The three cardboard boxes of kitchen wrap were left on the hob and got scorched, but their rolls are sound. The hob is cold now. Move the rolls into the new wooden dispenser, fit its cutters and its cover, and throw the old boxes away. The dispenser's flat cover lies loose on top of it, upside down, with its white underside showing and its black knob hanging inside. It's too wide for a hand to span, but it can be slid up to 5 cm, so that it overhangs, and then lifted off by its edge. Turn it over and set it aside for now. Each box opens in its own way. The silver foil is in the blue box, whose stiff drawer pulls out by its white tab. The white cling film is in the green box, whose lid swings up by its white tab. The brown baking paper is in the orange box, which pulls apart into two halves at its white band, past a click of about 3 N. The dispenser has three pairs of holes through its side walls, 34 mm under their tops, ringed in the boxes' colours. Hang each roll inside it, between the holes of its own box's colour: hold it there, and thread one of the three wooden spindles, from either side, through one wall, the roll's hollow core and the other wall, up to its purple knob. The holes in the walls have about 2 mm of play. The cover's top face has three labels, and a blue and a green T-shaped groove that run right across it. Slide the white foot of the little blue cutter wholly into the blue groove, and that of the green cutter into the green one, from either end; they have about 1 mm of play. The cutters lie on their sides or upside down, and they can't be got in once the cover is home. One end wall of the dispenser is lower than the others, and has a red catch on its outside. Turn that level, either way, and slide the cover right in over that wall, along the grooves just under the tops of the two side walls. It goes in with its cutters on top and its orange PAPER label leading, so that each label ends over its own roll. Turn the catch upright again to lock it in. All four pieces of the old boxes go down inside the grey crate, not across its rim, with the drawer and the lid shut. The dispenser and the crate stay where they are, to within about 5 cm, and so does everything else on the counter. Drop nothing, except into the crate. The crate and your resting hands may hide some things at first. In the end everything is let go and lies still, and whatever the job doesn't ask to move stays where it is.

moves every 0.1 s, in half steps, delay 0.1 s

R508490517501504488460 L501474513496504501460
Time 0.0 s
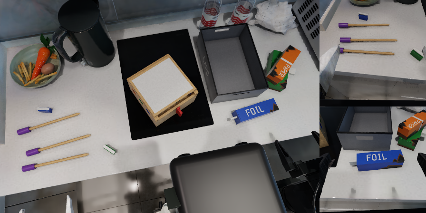C573 R589636272478526594597503522101 L427637231472529591596501529101

R514478533500508475460 L503446526491508504460
R506486524498504483460 L503456521491508504460
R506488524497504487478 L499462527489506503460
R511486530501506482490 L500456537487510503460
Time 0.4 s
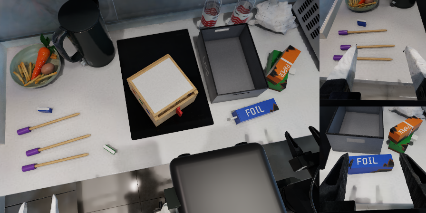C573 R592633277486528595598490518049 L428629235475534591597504525040

R509484536499506479500 L498438547487510503460
R504490524498504485500 L499460535491508502476
R506492524498504485500 L498468539489508501494
R512490532499506481500 L499462549489510503500
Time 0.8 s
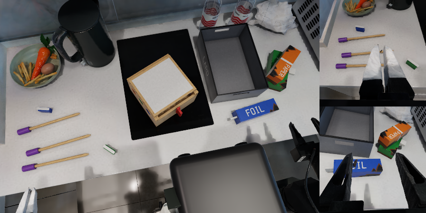C573 R594631282494530595596477514047 L427620241479539590598507520000

R509490537497504479500 L496450563489512503500
R503494526498502485500 L493470544489506503500
R505496526498504485500 L493478548489508501500
R508494533497506481500 L493474558489510501500
